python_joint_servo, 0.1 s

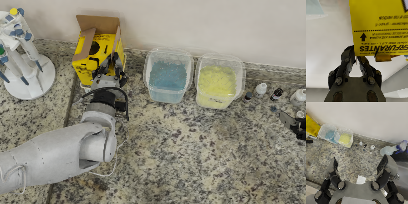R joints -28 -33 68 -101 -23 7 74, 561 -330 323, 78 24 -58, 29 -96 0, 120. L joints -9 -65 30 -81 140 -43 -42, 685 137 218, 100 -3 -5, 3 100 0, 2. Camera 248 -28 1059, 36 5 -93, 13 -99 0
right.servo_j([-0.489, -0.567, 1.186, -1.760, -0.395, 0.127, 1.297])
right.gripper.move(0.120)
left.servo_j([-0.161, -1.141, 0.517, -1.412, 2.446, -0.758, -0.728])
left.gripper.move(0.002)

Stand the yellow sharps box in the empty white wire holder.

left.servo_j([-0.120, -1.157, 0.522, -1.377, 2.450, -0.741, -0.754])
left.gripper.move(0.000)
